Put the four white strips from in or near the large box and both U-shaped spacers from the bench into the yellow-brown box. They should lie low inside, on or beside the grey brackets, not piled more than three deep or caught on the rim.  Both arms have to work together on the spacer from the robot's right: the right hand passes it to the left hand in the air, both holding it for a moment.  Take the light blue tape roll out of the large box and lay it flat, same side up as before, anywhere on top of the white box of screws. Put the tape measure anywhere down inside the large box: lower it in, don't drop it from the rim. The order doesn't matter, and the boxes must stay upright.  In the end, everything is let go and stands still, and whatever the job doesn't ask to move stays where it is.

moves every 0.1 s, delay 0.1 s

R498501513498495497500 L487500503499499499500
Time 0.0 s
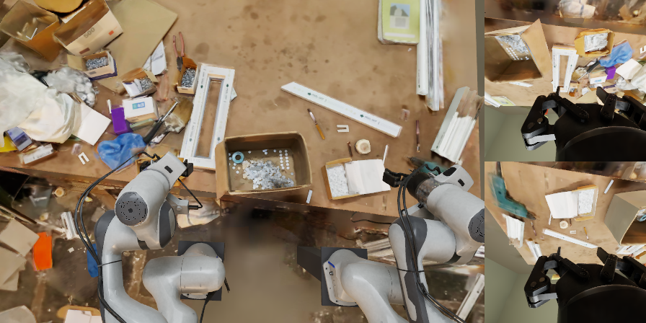C578 R625725289502587549400501503087e605680141 L444724298502588548400499505087e452680148

R496502525496490495500 L474500505498497498500
R494504538494485493500 L461500508496496498500
R494505548493482491500 L451498511496495498500
R495507554492481490500 L447497513495495499500
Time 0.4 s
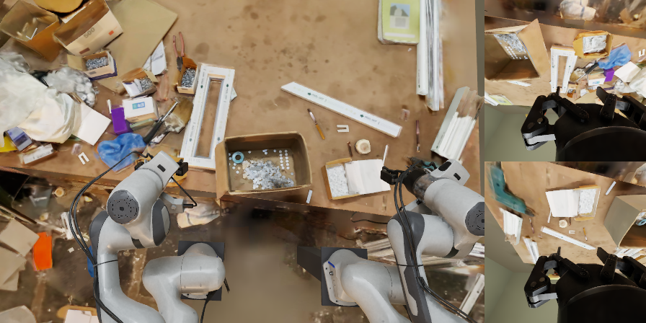C578 R623726295501588547400506492087e607675147 L436725299503588547400503501087e452678150

R496510557491480490500 L446497514494495499500
R498514556491480491495 L446498514494495499500
R498517556491480491495 L446499514494495499500
R499521554491480491492 L446501513493495499494
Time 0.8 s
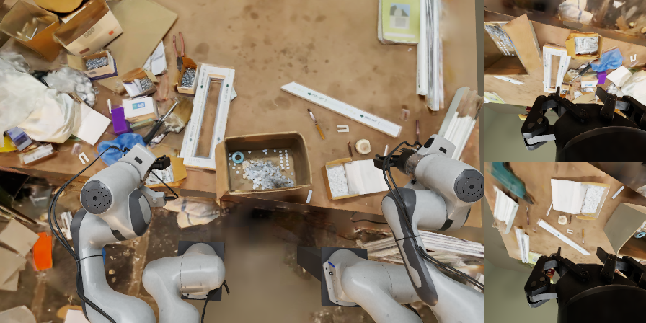C578 R621730308501591540405513473082e612663163 L422725301503590544400506495087e452671157

R499523552492480491500 L446502513493495499494
R499526549492479492492 L446504512493495500493
R499528547492479492500 L446505512493495500500
R500531545492479492494 L447507511493495500500
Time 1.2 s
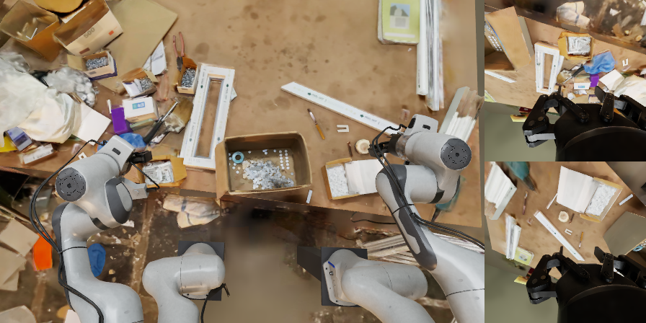C578 R619738319500594533413517454074e614656180 L409727305503592539401508489079e450665167

R500532543493479493500 L447509511493495500500
R500534541493479493494 L447511511493495499495
R499536539493479494500 L447512512494495499495
R498537539493479495493 L448513512494495499494
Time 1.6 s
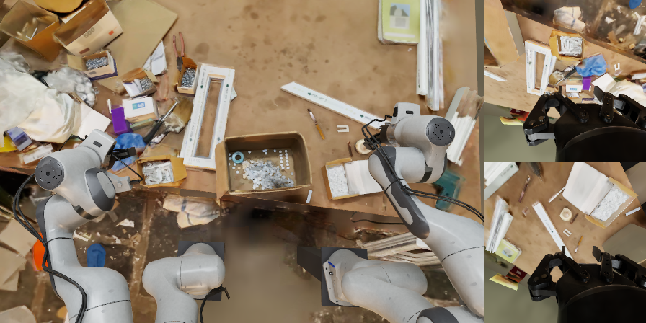C578 R619749328501597526425518436067e614654197 L394731306502594534402508482074e447660177

R497537539494479496500 L451514514494495499500
R496537539494479496493 L453516516495495499500
R497537539494479496500 L456517518496495498500
R496538538494479497494 L457519519496495498500
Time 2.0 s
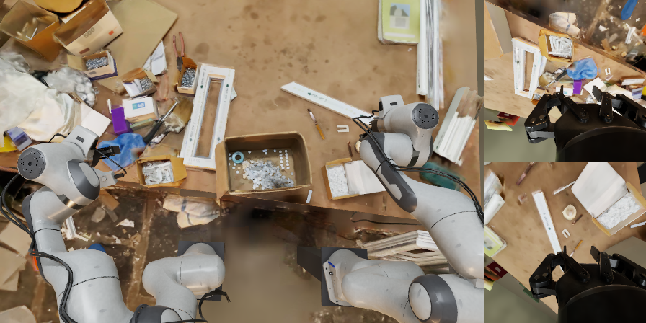C578 R618760336501598519441516421060e612654213 L381737307500596528403508475072e445656189

R497539538494479497500 L456520519496495498500
R497540536494479498494 L456521519496495498493
R498541535494479498500 L456522520497495499493
R497542533494479498500 L457523520497495499492
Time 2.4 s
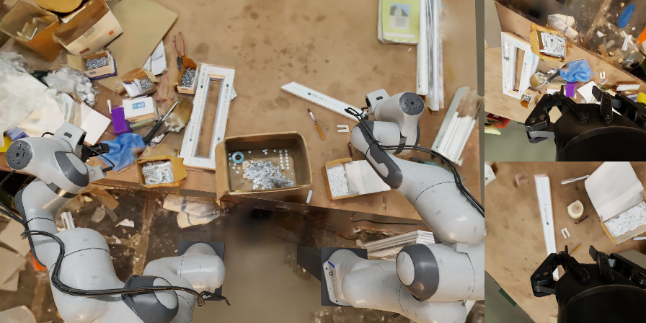C578 R617772343501599513459512409054e609657227 L369744309502597524405509469064e442654203

R497543532494478498500 L457525520497495500500
R496543529494479499500 L457525519496495500500
R496543527494479500500 L456526519496495500500
R498541524494481500500 L456526518496495500500
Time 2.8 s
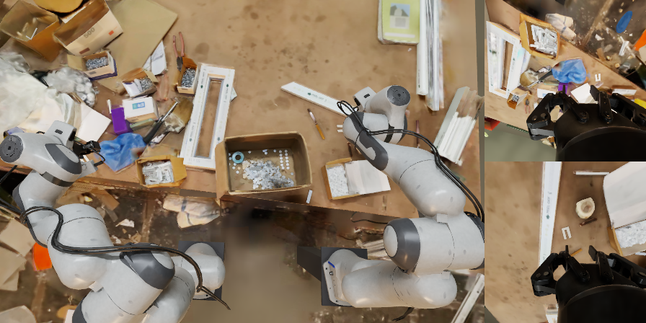C578 R616785349501600506479506402054e606663240 L358753312502598520408509463062e440655218

R499538521495482501500 L455526518496495500500
R499533518495484501500 L455526516495495500493
R499528516496486502500 L455527515495495500493
R499531515497491502500 L455527513495495500493
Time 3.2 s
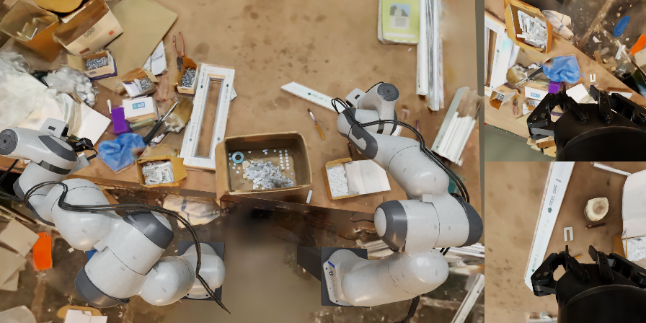C578 R616796352502600501496501400054e605669250 L347761315501599516410508456055e437659235

R498535513498494502500 L456527513495495499500
R498539512499497502500 L458527514495495499500
R498541512 L459528515495495498500
R498529512 L461530516496495498500
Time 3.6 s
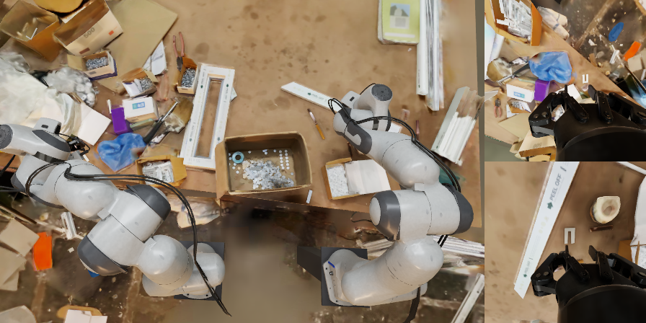C578 R616807353501600499500499400054e605674256 L335770317499599511414505450054e432667249

R499517511 L463532516496495498500
R499505511 L465535515496495498500
R499499510 L468537515496495498500
R499497509 L471539515496494498500
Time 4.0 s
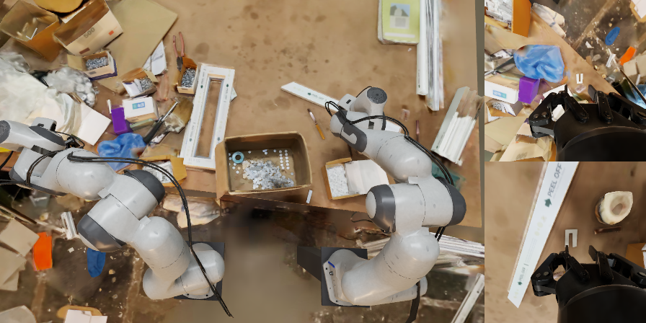C578 R616811353501600498501498400054e605677259 L325780318499600506416503446054e426677259

R498498508 L474540515496493498500
R498499507 L478542514497493499500
R498499507 L481542513497493499500
R498499507 L487530512499494499500
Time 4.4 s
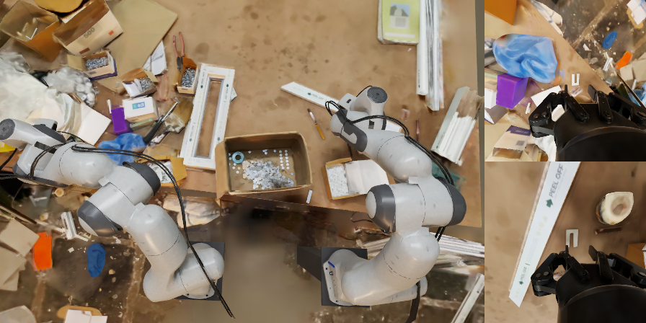C578 R616811354501600499501499400054e605677259 L319793319499600501419500441054e420687265

R498499507 L489527512500496499500
R499499506 L491523512501497499500
R500500504 L492521511502497499500
R500501502 L493517510502498499500
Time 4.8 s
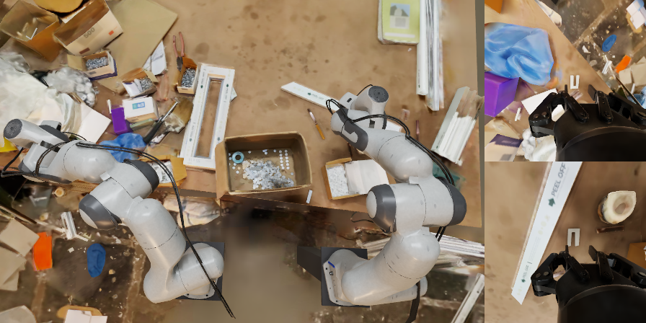C578 R615810355500600500501500400054e606677259 L317802320500600498421499439054e417694269

R500502501 L494515510503498500500
R499502501 L494513510503498500500
L495511510503498500500
L496510510503498500500
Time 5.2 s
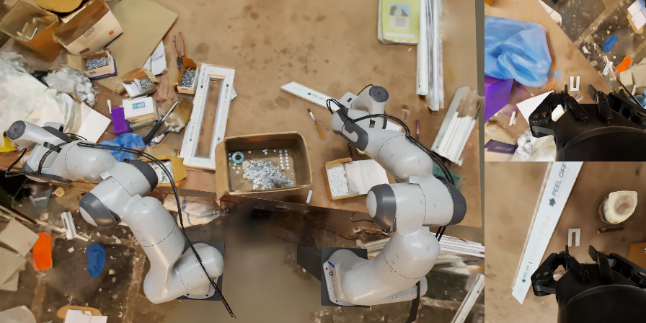C578 R615811355500600500501500400054e606677259 L316807320500600497421499439054e415697270

L496509510503498500500
L496509510503499500500
L497509510504499500500
L497507510504499500500
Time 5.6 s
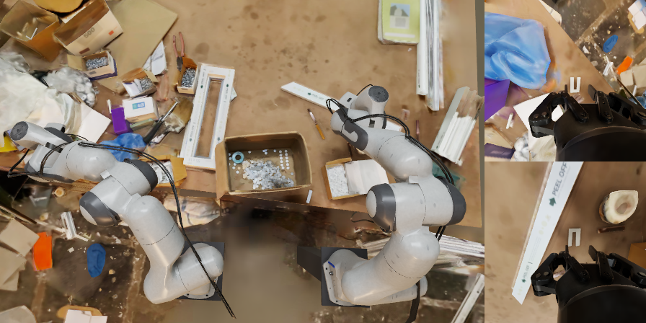C578 R615811355500600500501500400054e606677260 L316810320500600497421499439054e414698270

L497504509504499500500
L497501509503499500500
L497499509503499500500
L497499509503499500500
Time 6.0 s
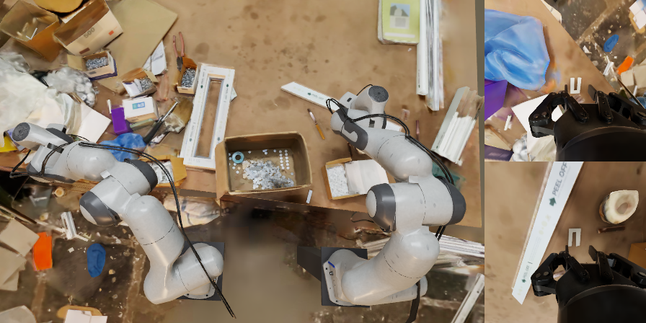C578 R615811355500600500501500400054e606677260 L316811320500600497421499439054e414699270

L497499509503499500500
L498499508503499500500
L498500507503499500500
L498500506
L499500506
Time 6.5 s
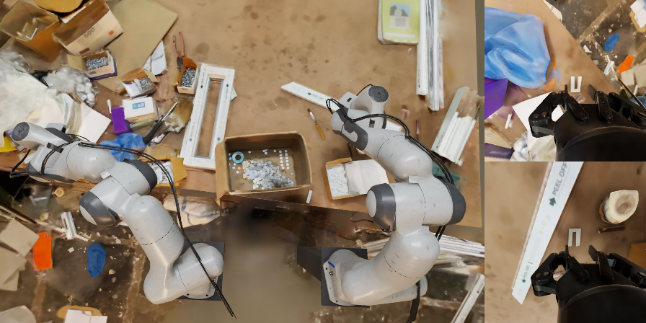C578 R615811355500600500501500400054e606677260 L316811321500600498421499438054e413699270

L499500506
L499500506
L499500506
L499499505
L498499505
L499499504
L499499504
L499499504
L500500504
L500500504
L499500504
L499499503
L499499503
L499499503
L499499503
L499499503
L500500503
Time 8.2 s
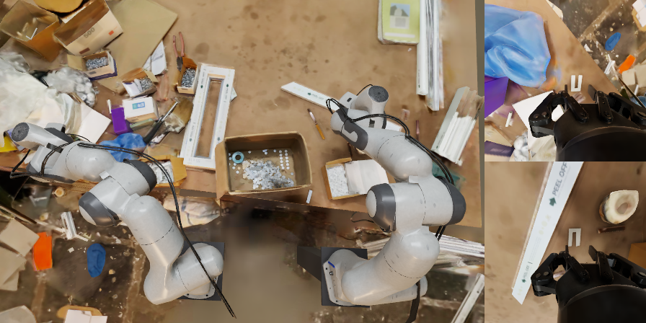C578 R615811355500600500501500400054e606677260 L315811322500600500421500438054e413699270

L500500502
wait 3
L499502500
L498505499500501500500
L497507498
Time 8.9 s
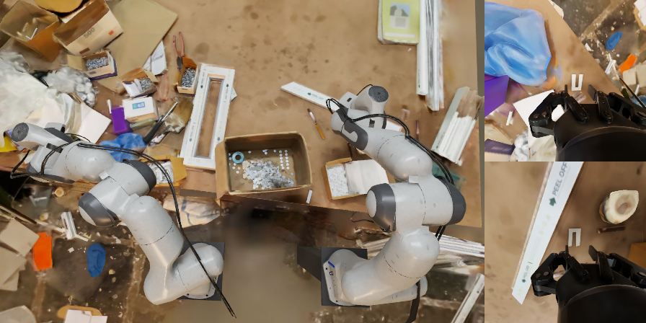C578 R615811355500600500501500400054e606677260 L315811322500600500422501438054e413700270

L497507498
L497508498
L498509499
L498509500
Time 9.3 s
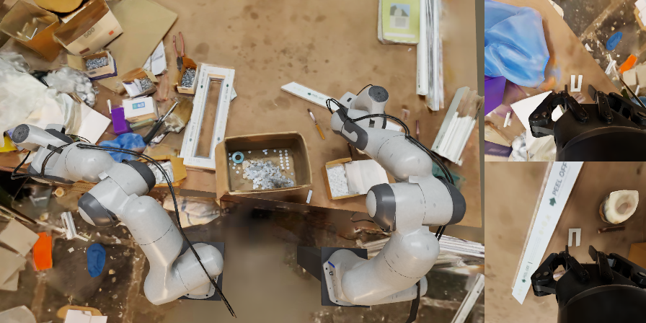C578 R615811355500600500501500400054e606677260 L314813322500600500422501438054e412700270

L499510500
L499510500
L499510500
L499510500
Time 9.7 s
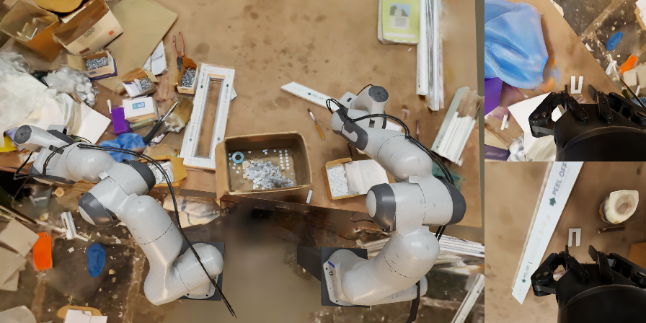C578 R615811355500600500501500400054e606677260 L315816322500600500422501438054e411702270

L499510500
L498510500
L498510500
L498510500
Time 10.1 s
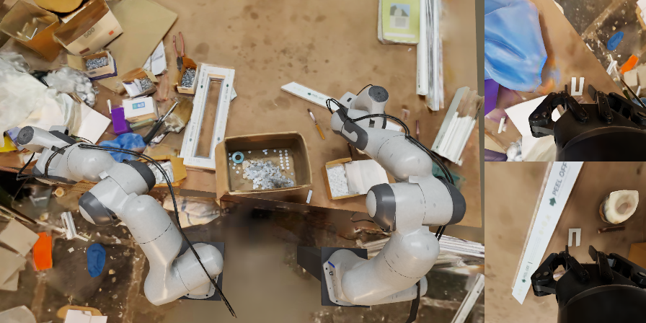C578 R615811355500600500501500400054e606677260 L315818322500600500422500437054e411703271

L499510500
L499510500
L499510500
L499509500
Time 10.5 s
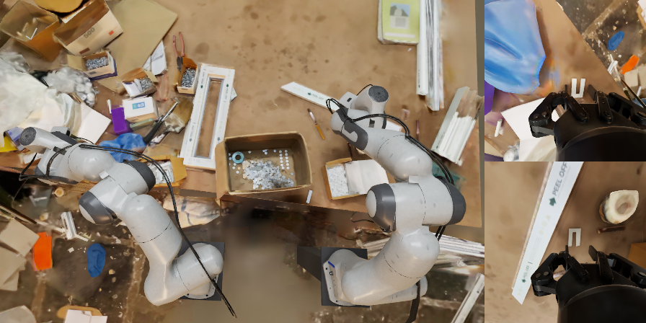C578 R615811355500600500501500400054e606677260 L315821322500600500422500437054e410704271

L499510500
L499513500
L500500500500500500500
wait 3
L500500500500500500460
L500500500500500500460
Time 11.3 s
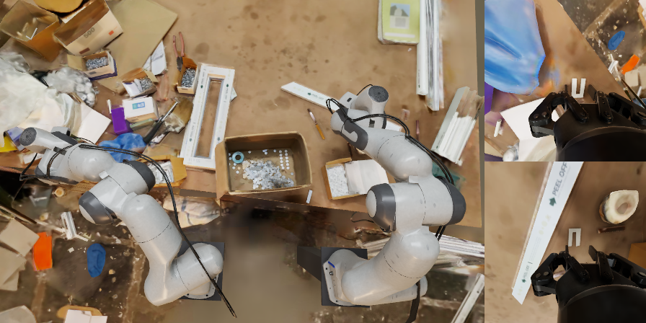C578 R615811355500600500501500400054e606677260 L314821322500600501422501437051e410705271

L501501499500500500460
L503502499499500500460
L504503499499500499469
L504503499499500499470
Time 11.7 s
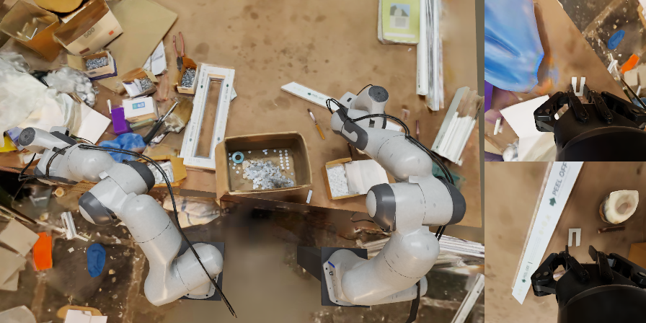C578 R615811355500600500501500400054e606677260 L313820322500600501422500437030e410705271

L504503499499500499470
L504503499
L504503499
L504503499
L504503499
L504503499
L504503499
L504503499
L504503499
L504503499
L504503499
L504503499
L504503499
R501508502 L505488499
R502517504 L507473499
R502517504 L506473498
R502518504 L510460496499502500490
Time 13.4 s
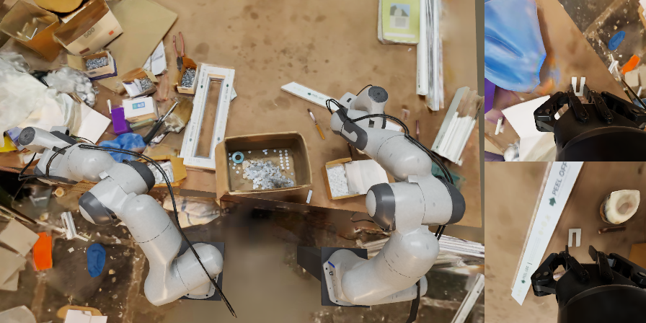C578 R616813355500600500501500400054e606678261 L315819323501600501422502437030e411703270

R501516505 L514451492499504501490
R500514505 L519443488499506501490
R499510505 L518451486498505501490
R499510504 L527454482498507500490
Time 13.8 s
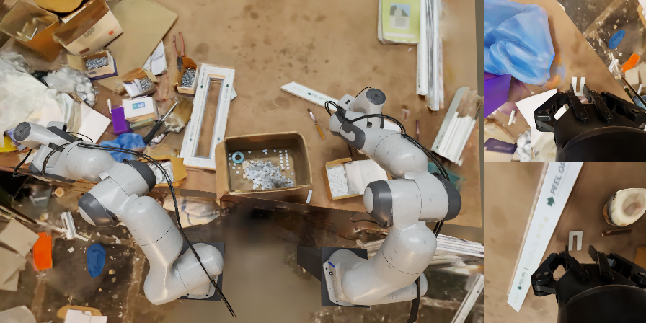C578 R616817355500600499501499400054e606680263 L317808325501600502421502439030e414698269

R498511504 L534459479498508500490
R498510504 L533466478498508500490
R498511504 L539468477499508501490
R498510504 L542470477499509501490
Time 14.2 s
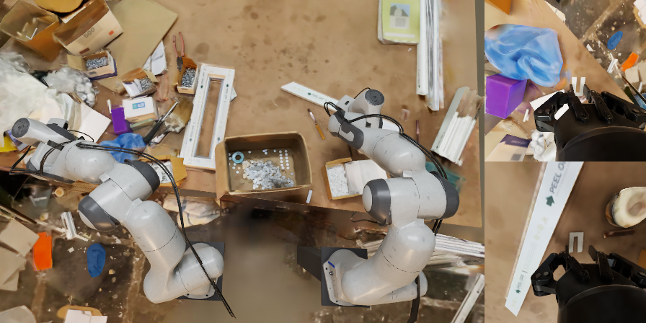C578 R616819355501600499501499400054e605682264 L325801323502600501418502443030e420688266

R497509504 L546473476500510502490
R497508504 L548475476500510502490
R497507504 L550477476500511502490
R497505503 L550478475501511502490
